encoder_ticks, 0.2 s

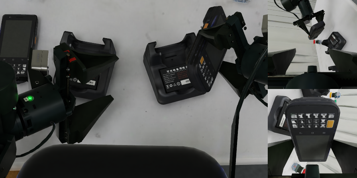R joints 4 117 61 19 -37 60, 482 -113 139, 60 64 -49, 27 41 87, 69. L joints -11 100 36 45 43 -84, 381 51 198, 55 -80 -23, -24 11 -97, 84. Camera -9 4 849, 50 1 -87, 2 -100 0
2089,3375,2739,2259,1626,2735,69,1924,3188,2455,2565,2532,1092,84

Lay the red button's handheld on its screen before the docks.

2126,3376,2666,2490,1630,2915,29,1924,3188,2455,2565,2532,1092,84
